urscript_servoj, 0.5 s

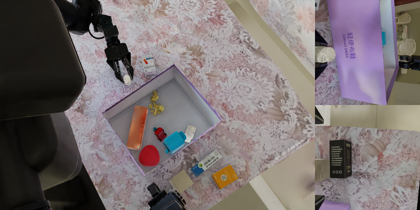R joints -39 -76 85 -134 66 -32 57, 199 -233 94, 10 5 -99, -24 97 2, 102. L joints -3 52 -53 -62 31 -49 -58, 236 219 37, -1 -94 -33, -100 1 -1, 25. Camera 173 -221 955, 13 31 -94, 92 -39 0
servoj([-0.6745, -1.3245, 1.4779, -2.3317, 1.1554, -0.5546, 0.9882]) # right
rq_move(10) # right
servoj([-0.0555, 0.9010, -0.9275, -1.0861, 0.5364, -0.8543, -1.0186]) # left
rq_move(194) # left

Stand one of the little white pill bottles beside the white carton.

rq_move(9) # right
servoj([-0.0605, 0.8946, -0.9276, -1.0739, 0.5388, -0.8594, -1.0287]) # left
rq_move(255) # left
